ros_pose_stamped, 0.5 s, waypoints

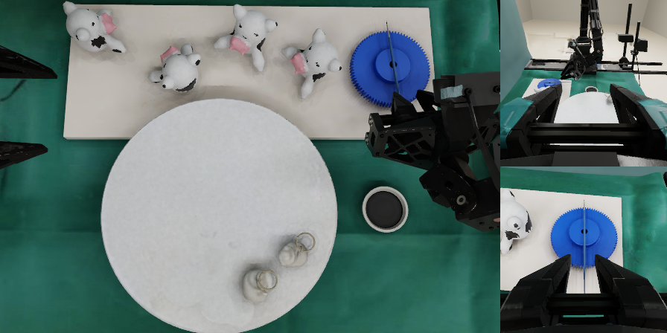R 94 -225 85, 81 9 -57, 10 -99 -2, 27. L -4 177 308, 0 -100 3, -100 1 6, 56. Camera -126 8 677, 20 -3 -98, 1 -100 3
right_pose: {position: {x: 0.0936, y: -0.2253, z: 0.0847}, orientation: {x: -0.886, y: -0.042, z: -0.460, w: 0.032}}
right_gripper: {position: 0.0266}
left_pose: {position: {x: -0.0043, y: 0.1774, z: 0.3076}, orientation: {x: 0.507, y: -0.479, z: 0.490, w: 0.523}}
left_gripper: {position: 0.0564}

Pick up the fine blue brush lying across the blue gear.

right_pose: {position: {x: 0.1192, y: -0.2240, z: 0.0492}, orientation: {x: -0.887, y: -0.048, z: -0.458, w: 0.024}}
right_gripper: {position: 0.0252}
left_pose: {position: {x: -0.0043, y: 0.1774, z: 0.3077}, orientation: {x: 0.507, y: -0.479, z: 0.490, w: 0.523}}
